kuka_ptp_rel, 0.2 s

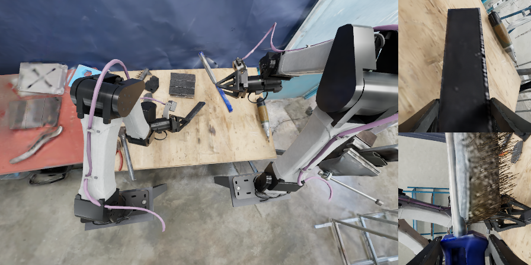R joints -11 119 65 -41 -76 -17, 352 -140 276, 16 96 -24, 14 -26 -95, 38. L joints -19 151 42 69 49 -21, 309 -1 85, 23 -88 -42, -49 -48 73, 42. Camera 63 2 741, 26 -9 -96, -13 -99 6

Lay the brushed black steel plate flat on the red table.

R: GRIP(0.0)
L: PTP_REL {A1 1.26, A2 -0.08, A3 1.49, A4 -0.22, A5 4.67, A6 -7.61}
L: GRIP(0.0)
